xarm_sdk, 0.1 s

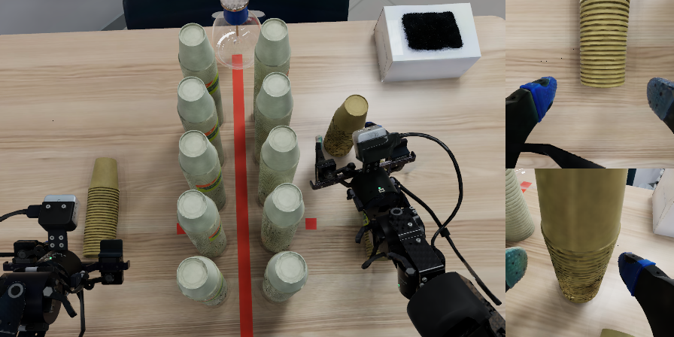R 424 -175 75, 91 22 -35, 24 -97 0, 77. L 256 234 75, 43 -1 -90, -4 -100 -1, 77. Camera 131 -12 818, 31 -2 -95, -5 -100 0
right.set_servo_cartesian([424.0, -175.4, 75.2, 179.8, -69.3, 13.8])
right.set_gripper_position(686)
left.set_servo_cartesian([256.4, 233.7, 74.5, -179.6, -25.3, -2.4])
left.set_gripper_position(688)

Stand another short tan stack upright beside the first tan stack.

right.set_servo_cartesian([420.9, -178.9, 82.3, 180.5, -70.6, 12.8])
right.set_gripper_position(692)
left.set_servo_cartesian([256.3, 233.7, 74.5, -179.6, -25.3, -2.4])
left.set_gripper_position(700)
